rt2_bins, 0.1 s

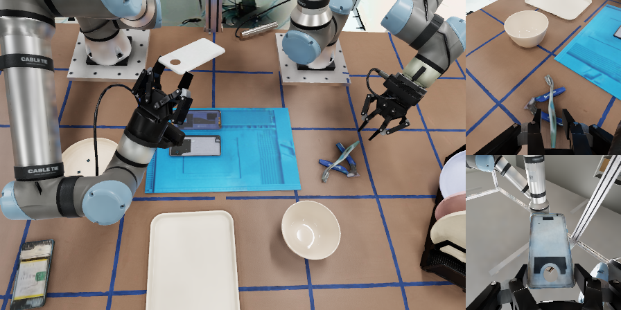R 402 -81 359, -61 46 64, -67 -73 -11, 69. L 410 427 126, 38 -44 -81, -77 -64 -1, 33. Camera 853 -12 814, -48 7 -88, 4 100 7

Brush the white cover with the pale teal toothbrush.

0 117 129 114 142 103 120 173 126 130 120 128 128 128 159
